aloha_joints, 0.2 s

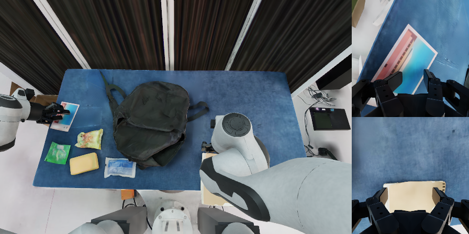R joints 12 -6 0 -165 -12 158 -17, 336 -180 72, -1 -8 -100, -7 -99 8, 75. L joints 44 33 -7 -116 -39 136 -3, 503 517 22, 23 -45 -86, 39 -77 51, 40. Camera 181 -2 840, 37 0 -93, 1 -100 1
[0.768, 0.583, -0.130, -2.023, -0.679, 2.380, -0.054, 0.47, 0.214, -0.098, 0.004, -2.882, -0.213, 2.755, -0.299, 0.88]

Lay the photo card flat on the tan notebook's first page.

[0.782, 0.576, -0.124, -2.031, -0.673, 2.372, -0.039, 0.47, 0.214, -0.099, 0.005, -2.882, -0.214, 2.753, -0.299, 0.88]
